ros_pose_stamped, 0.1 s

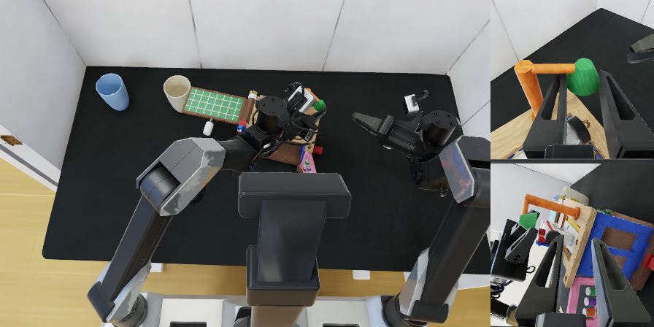R 424 -229 188, 57 81 -15, 19 -31 -93, 27. L 436 -124 221, 63 -74 -24, -76 -65 1, 29. Camera -30 40 968, 39 1 -92, 1 -100 -1
right_pose: {position: {x: 0.4241, y: -0.2293, z: 0.1882}, orientation: {x: -0.751, y: 0.104, z: -0.298, w: 0.579}}
right_gripper: {position: 0.0268}
left_pose: {position: {x: 0.4361, y: -0.1238, z: 0.2208}, orientation: {x: 0.715, y: -0.330, z: 0.559, w: 0.262}}
left_gripper: {position: 0.0290}

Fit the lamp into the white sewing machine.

right_pose: {position: {x: 0.4241, y: -0.2292, z: 0.1883}, orientation: {x: -0.751, y: 0.104, z: -0.299, w: 0.579}}
right_gripper: {position: 0.0267}
left_pose: {position: {x: 0.4340, y: -0.1170, z: 0.2238}, orientation: {x: 0.696, y: -0.367, z: 0.544, w: 0.291}}
left_gripper: {position: 0.0000}
